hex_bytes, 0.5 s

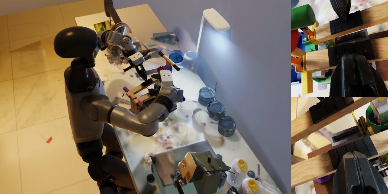R 45 869 799, -36 66 66, 93 25 26, 0. L 0 846 859, 46 68 -57, -88 24 -42, 0. Camera 1028, 0 75 67, 100 0 0

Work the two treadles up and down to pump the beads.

7F680180D800800800FFF7FE802800800800800FFF
